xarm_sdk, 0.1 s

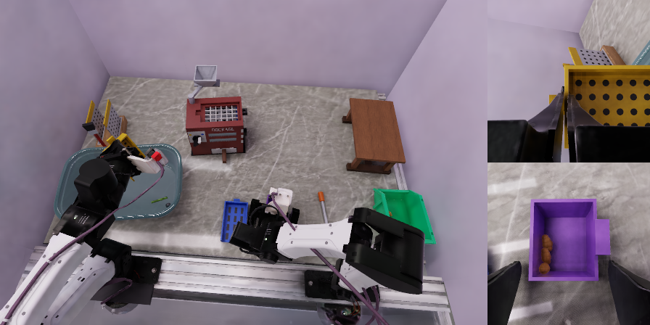R 183 -110 26, 83 -14 -54, -17 -99 0, 85. L 276 318 231, 98 5 -20, -18 -33 -93, 3. Camera -104 -37 849, 49 3 -87, 7 -100 1
right.set_servo_cartesian([183.1, -109.6, 26.5, 179.9, -57.3, -9.4])
right.set_gripper_position(838)
left.set_servo_cartesian([275.9, 317.8, 231.2, -102.3, -18.4, -83.4])
left.set_gripper_position(33)

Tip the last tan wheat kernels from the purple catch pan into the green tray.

right.set_servo_cartesian([183.1, -109.4, 26.5, 179.9, -57.3, -9.4])
right.set_gripper_position(850)
left.set_servo_cartesian([276.1, 317.6, 228.2, -102.9, -18.3, -83.2])
left.set_gripper_position(0)
